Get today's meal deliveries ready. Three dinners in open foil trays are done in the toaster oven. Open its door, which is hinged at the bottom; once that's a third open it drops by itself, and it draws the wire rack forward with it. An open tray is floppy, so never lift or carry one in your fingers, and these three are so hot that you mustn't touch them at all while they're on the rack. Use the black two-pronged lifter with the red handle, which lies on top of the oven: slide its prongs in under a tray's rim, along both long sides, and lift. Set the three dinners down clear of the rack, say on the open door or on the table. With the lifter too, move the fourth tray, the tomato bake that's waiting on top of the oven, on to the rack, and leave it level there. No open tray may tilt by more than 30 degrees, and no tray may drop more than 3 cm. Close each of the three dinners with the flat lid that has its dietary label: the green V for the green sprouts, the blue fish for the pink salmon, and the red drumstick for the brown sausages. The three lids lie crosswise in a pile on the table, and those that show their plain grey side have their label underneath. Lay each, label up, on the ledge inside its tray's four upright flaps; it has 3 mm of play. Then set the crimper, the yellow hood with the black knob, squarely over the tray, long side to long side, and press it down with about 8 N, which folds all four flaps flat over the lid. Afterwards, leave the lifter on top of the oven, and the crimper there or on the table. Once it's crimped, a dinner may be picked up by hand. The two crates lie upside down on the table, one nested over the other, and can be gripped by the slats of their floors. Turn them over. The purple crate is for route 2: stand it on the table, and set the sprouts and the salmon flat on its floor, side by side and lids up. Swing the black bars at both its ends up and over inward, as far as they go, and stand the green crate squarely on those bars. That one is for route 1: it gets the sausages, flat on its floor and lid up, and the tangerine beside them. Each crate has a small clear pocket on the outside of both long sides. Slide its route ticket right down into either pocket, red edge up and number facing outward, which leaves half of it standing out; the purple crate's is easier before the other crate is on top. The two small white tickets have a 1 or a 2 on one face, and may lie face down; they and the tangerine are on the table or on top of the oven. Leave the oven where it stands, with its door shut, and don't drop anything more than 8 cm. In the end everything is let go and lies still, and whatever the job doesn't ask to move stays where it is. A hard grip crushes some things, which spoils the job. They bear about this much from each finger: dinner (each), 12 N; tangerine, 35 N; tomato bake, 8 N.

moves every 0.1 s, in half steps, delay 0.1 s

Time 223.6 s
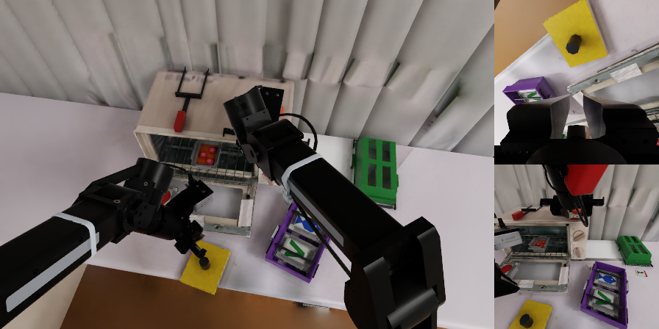C558 R514645362516571569402501522040 L477664311543589515434520572016

R500504498
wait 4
R498502498500498502483
R500502498500500502483
R502502500500500500490
R500502500500500500495
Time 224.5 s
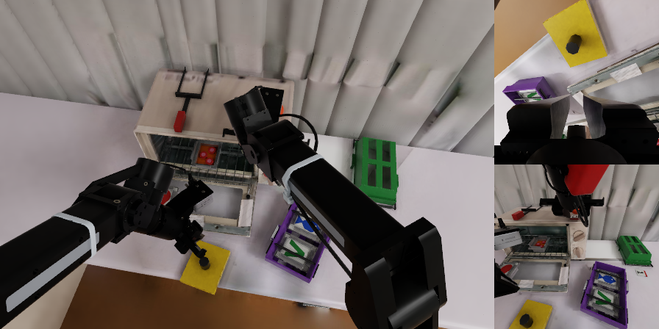C558 R513645362515571569402500521029 L477664311543589515434520572016

R500502500500500500495
R500502500500500500495
R500502500500500500505
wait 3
R502478500
R502456498
R511444491495510511500
R521438489497520523500
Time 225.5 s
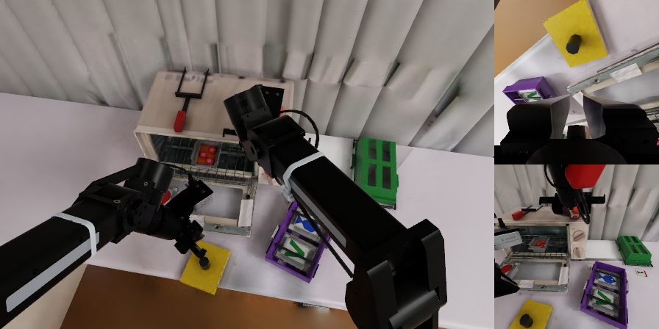C558 R513643360515574566402501521029 L477664311543589515434520572016

R530456482493526529500
R532474480492528531500
R530484478492528533500
R530484478494530533500
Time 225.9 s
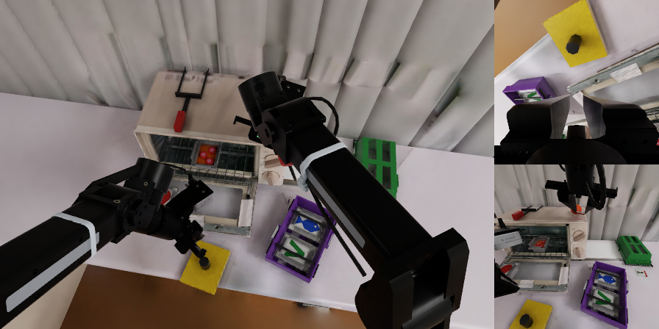C558 R518639356512581557407488536029 L477664311543589515434520572016

R530484478494530533500
R528488479494530533500
R528492479492530533500
R526492479494530531500
